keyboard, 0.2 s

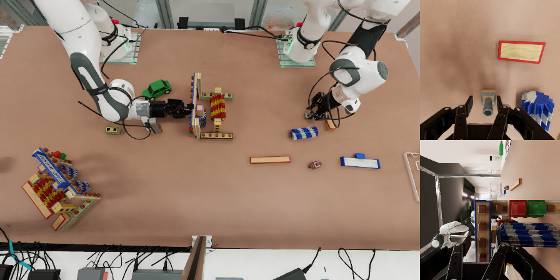R -75 761 396, 100 0 -1, 0 100 0, 53. L 514 910 453, -25 97 1, -1 0 -100, 53. Camera 935, 0 95 32, 100 0 0

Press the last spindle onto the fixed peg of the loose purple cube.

L> f2
